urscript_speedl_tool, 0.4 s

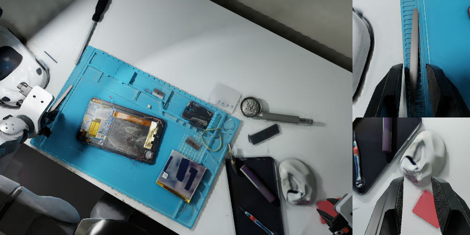R 316 752 -45, -40 81 43, 75 1 67, 27. L -305 834 189, 22 82 53, 83 13 -54, 23. Camera 861, 0 98 19, 100 0 0

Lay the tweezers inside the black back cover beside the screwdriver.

speedl(in_tool([0.000, 0.000, 0.000, 0.00, 0.00, 0.00]), a=5) # right
rq_move(171) # right
speedl(in_tool([-0.008, 0.001, 0.012, 0.00, 0.00, 0.00]), a=5) # left
rq_move(193) # left
